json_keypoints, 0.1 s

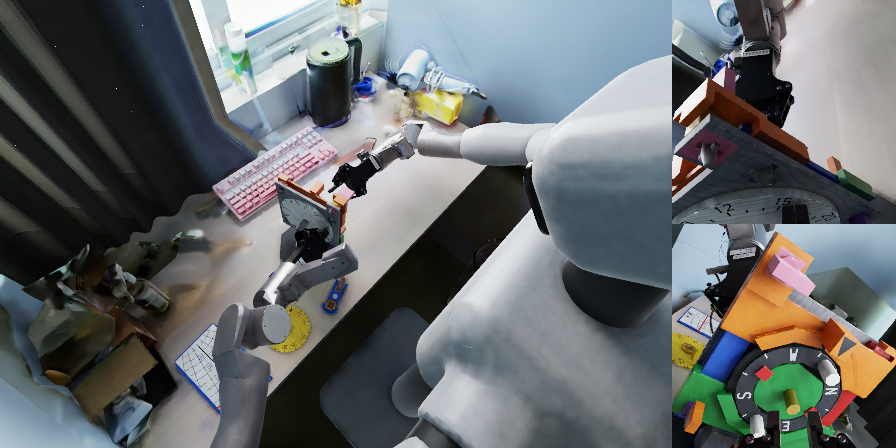R 436 -81 143, -3 100 2, 84 1 54, 18. L 375 16 153, 34 -87 -36, -76 -2 -65, 0. Camera 91 256 798, 37 -36 -85, -69 -72 0
{"right": {"points": [439.0, -201.4, 140.4, 419.4, -81.7, 132.8, 451.7, -81.2, 153.6]}, "left": {"points": [334.5, 120.1, 196.0, 367.2, 15.4, 146.2, 382.3, 15.8, 159.3]}}

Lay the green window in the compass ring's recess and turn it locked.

{"right": {"points": [438.9, -201.3, 140.6, 419.5, -81.6, 132.9, 451.5, -81.2, 153.6]}, "left": {"points": [334.1, 115.0, 195.7, 366.3, 10.1, 146.1, 381.4, 10.5, 159.1]}}
